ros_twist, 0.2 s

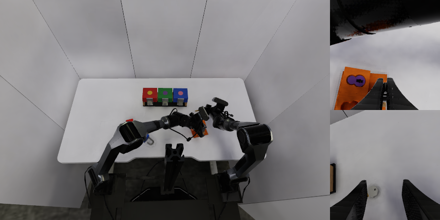R 404 -269 99, 79 -2 -61, -23 -94 -26, 40. L 267 -207 120, 14 -68 -71, -96 -28 7, 4. Camera -140 27 1003, 50 -2 -86, -1 -100 2

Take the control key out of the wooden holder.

right_twist: {linear: {x: -0.032, y: 0.080, z: 0.129}, angular: {x: 0.78, y: 0.31, z: -0.09}}
right_gripper: {position: 0.026}
left_twist: {linear: {x: 0.051, y: 0.071, z: 0.060}, angular: {x: -0.35, y: 1.28, z: 0.76}}
left_gripper: {position: 0.000}
